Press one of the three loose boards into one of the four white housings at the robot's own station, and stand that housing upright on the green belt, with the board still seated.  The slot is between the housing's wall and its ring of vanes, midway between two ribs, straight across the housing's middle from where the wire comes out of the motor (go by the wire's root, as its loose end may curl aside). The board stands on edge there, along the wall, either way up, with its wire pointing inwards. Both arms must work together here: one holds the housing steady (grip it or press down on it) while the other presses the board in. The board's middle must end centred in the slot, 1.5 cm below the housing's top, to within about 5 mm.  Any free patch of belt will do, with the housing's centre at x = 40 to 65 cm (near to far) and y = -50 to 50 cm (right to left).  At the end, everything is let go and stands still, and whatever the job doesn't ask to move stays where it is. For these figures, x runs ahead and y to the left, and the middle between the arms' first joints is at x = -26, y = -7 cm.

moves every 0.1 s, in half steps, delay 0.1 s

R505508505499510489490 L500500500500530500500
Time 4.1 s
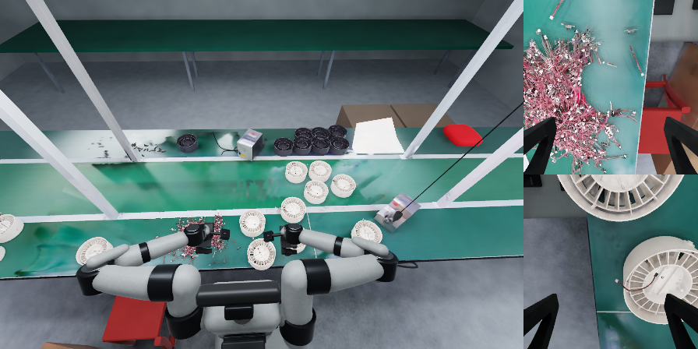C550 R536753353502600495500505600087e591666309 L446749353501600502500502400089e392661294

R513512516500520477490 L500496502502562500500
R511518515497522472480 L490496499501572504500
R508516518499520473487 L484494504502570507500
R507512522500518477481 L512514509496550501487e510492517
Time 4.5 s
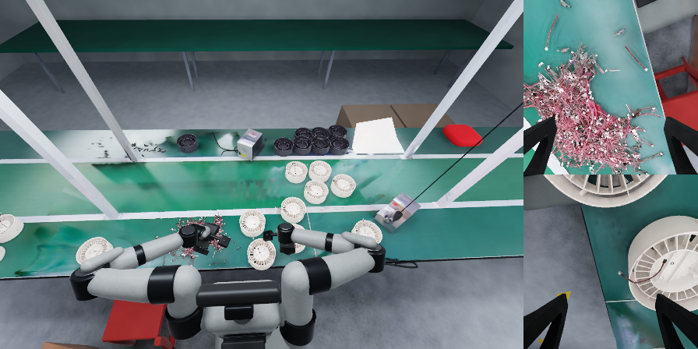C550 R539757354517598491514507599066e586669316 L447749353502600502457503410089e392660294

R504510517499516479488e459506547 L535534517491530496487e514518549
R506506516501514482493e461500540 L553534528492522492493
R504506516501514482488 L562532526492524490487
R508506518501516482488 L557540521490524489487
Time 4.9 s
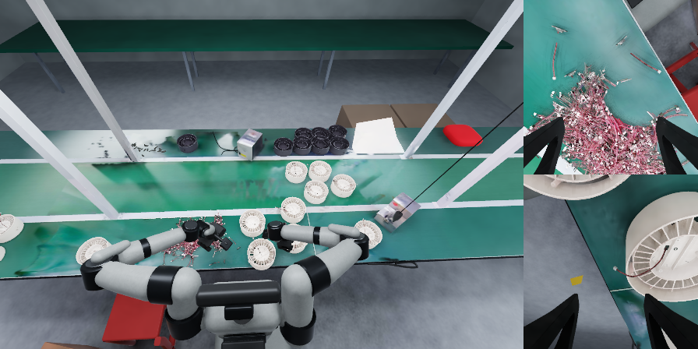C550 R541760356529595486526506596049e578671325 L454756357506600496441500419070e395664301

R507508514501514482493 L551540517490522491493
R505506520501512482487 L553538520492522492486
R505506520501514482487 L554540524492524492486
R506508516501514482493 L552538522490522491493
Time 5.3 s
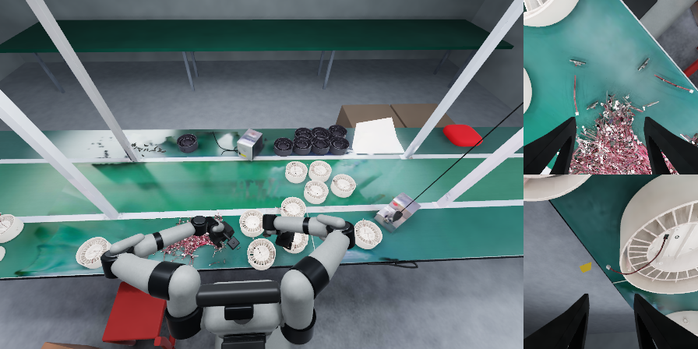C550 R543764357540589480538503592029e568670332 L466765362512598487429500430047e400675312

R503518513501508486500 L551538519490522491487
R501524513502504492500 L547536518492522492487
R500526506499504496500 L540534514493520494493
R502522500e479504509 L531524510495514497500
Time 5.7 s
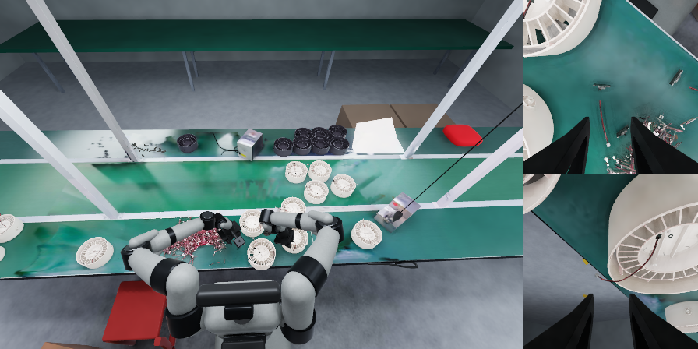C550 R543769359545587478542501591029e562672336 L474773365516597479420500440033e405684318

R499508504e480488507 L517522506498506500500
R498498508 L505522505
R499492514 L499522504
R499494510 L497518503
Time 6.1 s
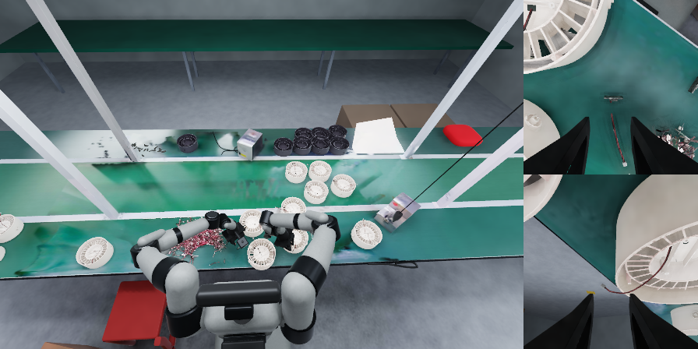C550 R544770358546586477541502591029e559671337 L476777365515596478419499441033e408688320

R500494508e480474505 L501512504
R500494508e474468506 L501510504
R501492511 L500508506
R498496508 L500508506
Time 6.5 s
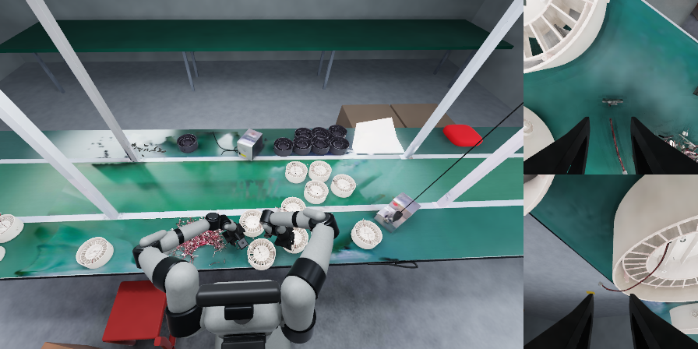C550 R544769359545586478542501591029e557668337 L476779365515596478419499441033e409690320

L500508506
Re472474505 L501508504
Re472474505 L500504506
R500496506 L500500506
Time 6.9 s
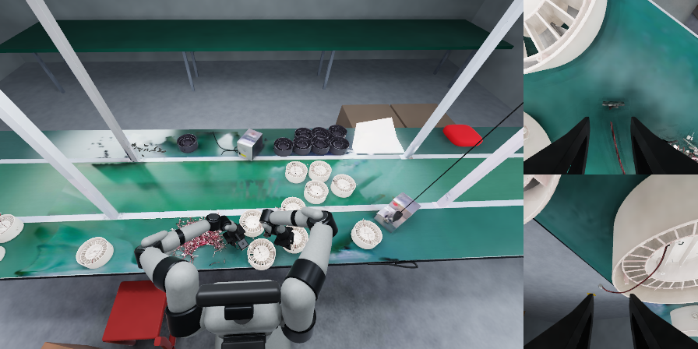C550 R544770358546586478541502591029e556667337 L476781365515596478419499441033e409691321

L500496506
R503502497 L499496506
R503502497 L499496506
L499496506
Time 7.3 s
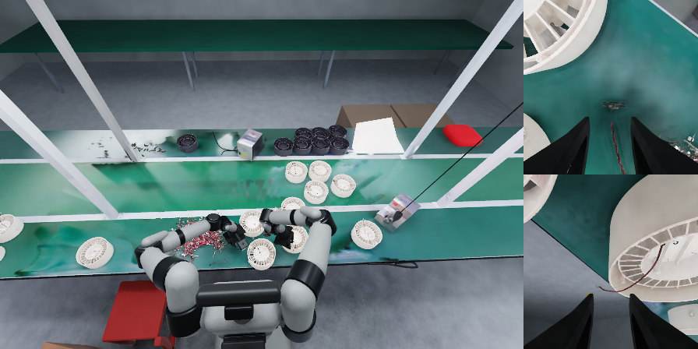C550 R543769359545587478542501591029e555665338 L476781365515596478419499441033e409691321

L499498504
hold
hold
R500512498 L496510499500504498500
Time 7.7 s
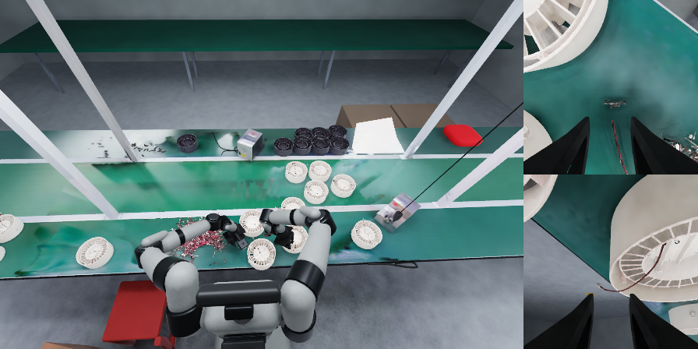C550 R543769359545587478542501591029e554666338 L476781365515597478419499441033e409691321

R500522498500502498500 L492522498
R500518498 L490522498500502502500
R496518491e483500504 L497520495
R497514495e478492505 L503518495
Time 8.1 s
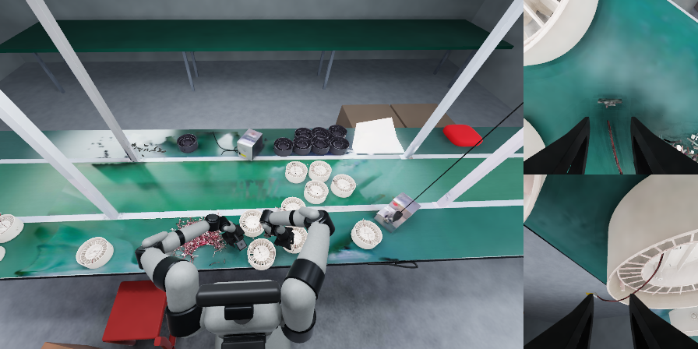C550 R544773358545586477543501590029e553667338 L475784366514597479418500443033e410692321

R499510504 L501522494
R497508505 L500520494
R498508501 L501516496
R498508500 L501510496
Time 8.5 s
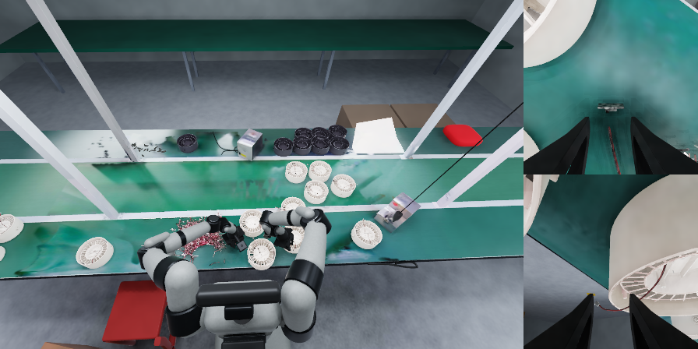C550 R544774359546586478543500590029e550667339 L475787365514597479418500443033e411694321

R498508500e487494501 L501510496
R498510500e485494502 L500512498
R498508500 L500514498
R496504501 L500510498
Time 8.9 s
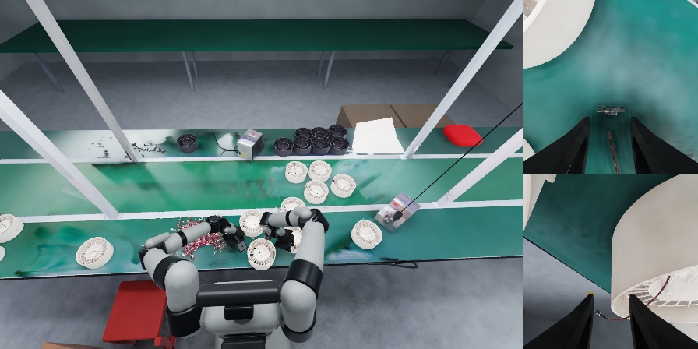C550 R544776359546586478542500591029e549667339 L475789365514597479418500443033e411695321

R496502499 L500504498
hold
hold
R496500499500500502494 L502502499
R496500499500500502494 L503502497
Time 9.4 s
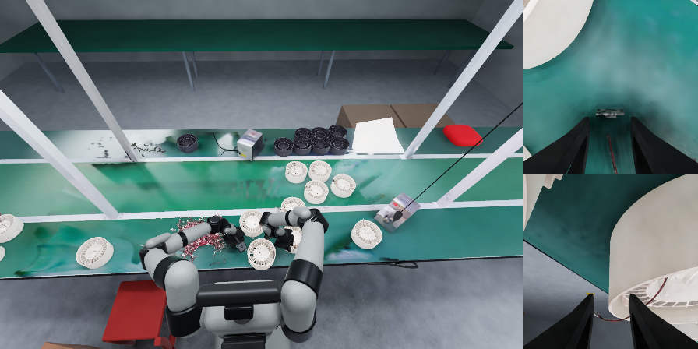C550 R544777359546586478542500591027e548667339 L475789365514597479418500443033e411695321

R498500500500500502472 L503502497500500500467
R500500498500500500475 L503502497500500500467
R500500498500500500489 L501502496498500500480
L500502498498500500485
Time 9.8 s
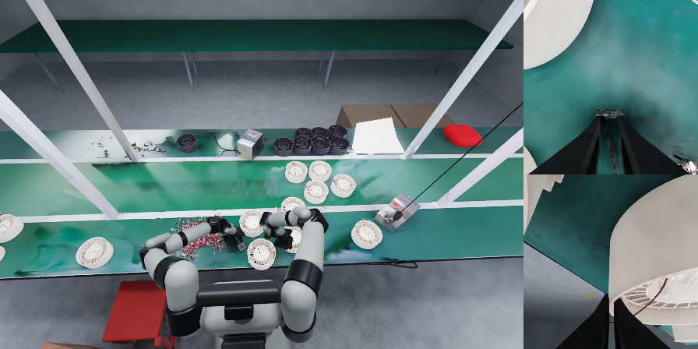C550 R544777359546586479542500591004e548667339 L475789365514597479418500443017e411695321

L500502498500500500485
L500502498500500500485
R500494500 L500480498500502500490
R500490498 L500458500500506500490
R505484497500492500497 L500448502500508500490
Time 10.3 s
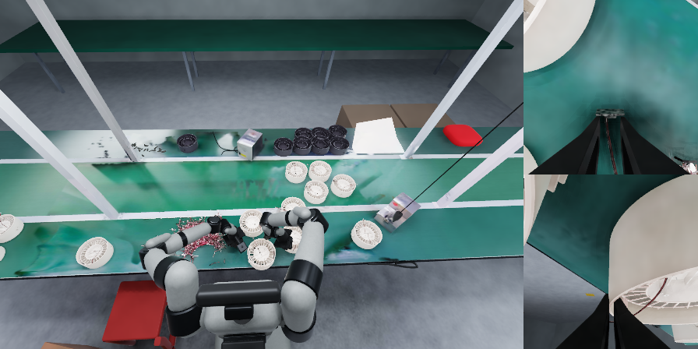C550 R543776358546586479541500591004e549666339 L476787364515596478417501444017e411694321

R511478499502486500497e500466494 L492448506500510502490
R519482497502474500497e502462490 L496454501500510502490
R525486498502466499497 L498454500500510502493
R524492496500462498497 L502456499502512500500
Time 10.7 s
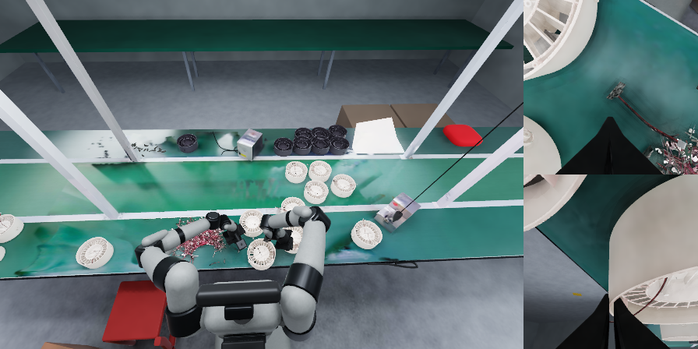C550 R546773356548587488523501597004e549661338 L476777365514596477413500451000e409689321

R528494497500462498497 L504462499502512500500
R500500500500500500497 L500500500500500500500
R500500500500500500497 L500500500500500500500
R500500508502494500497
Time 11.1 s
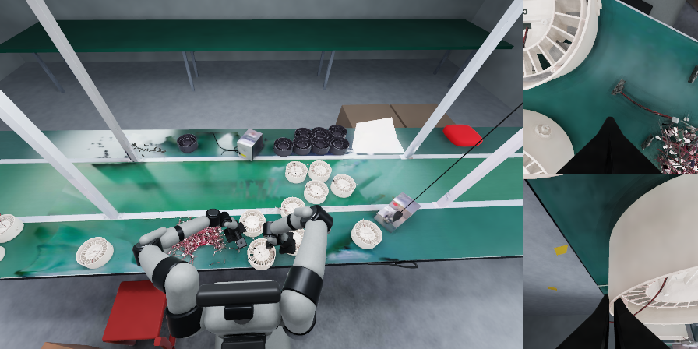C550 R546773356548587490516502599004e549658337 L477774364513596477412501453000e409687322

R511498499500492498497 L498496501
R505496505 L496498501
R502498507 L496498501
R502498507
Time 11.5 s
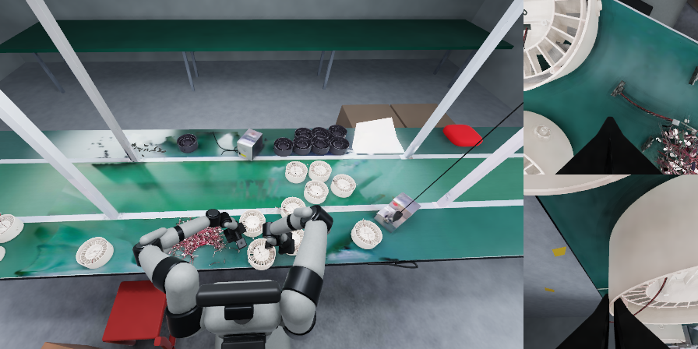C550 R547774355549587492513502599004e549658337 L477774364513596477412501453000e409688322

R502498507
R503498505
R503498505
R501498502
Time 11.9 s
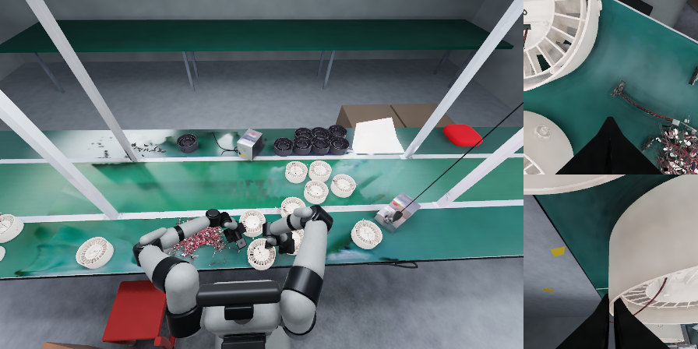C550 R547774355549587492512502599004e549658337 L477774364513596477412501453000e409687321

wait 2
R504498499500498500497 L500502498503486503514
R504496499500496500497 L499506496507470506507
R509494498500486500497 L500510492506464508508
R514496495498478500497e521494491 L496512493506464508500
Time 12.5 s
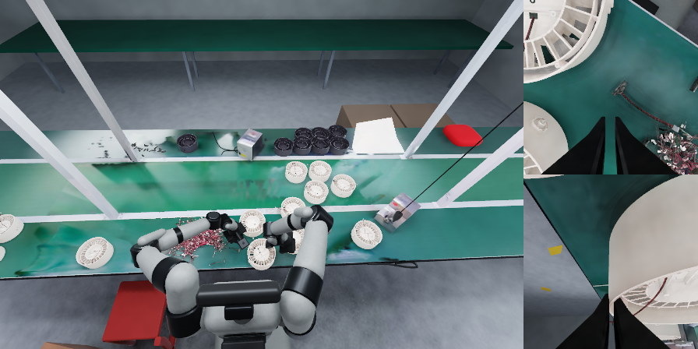C550 R549772356550586497505501600004e551657336 L477775364513598483423499436007e407687320

R517498492498470500497e528492488 L499510496509464506507
R523500491498468500497 L500510494508464508507
R520500493498464501497 L498512491506464508509
R523496498500464500497 L501512490504466507506
